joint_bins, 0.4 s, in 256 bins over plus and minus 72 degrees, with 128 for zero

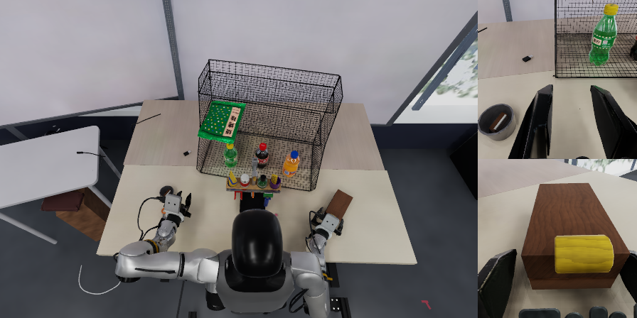R joints 20 -17 -7 -17 26 5 -27, 245 -326 24, 79 -55 -26, -57 -82 -1, 81. L joints -37 117 -89 -36 -82 -47 10, 270 240 160, 95 -20 -24, -21 -98 -1, 30. Camera -150 38 1027, 55 1 -83, 0 -100 -1

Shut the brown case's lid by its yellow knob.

119 126 126 140 129 126 131 254 128 128 128 128 128 128 128 95
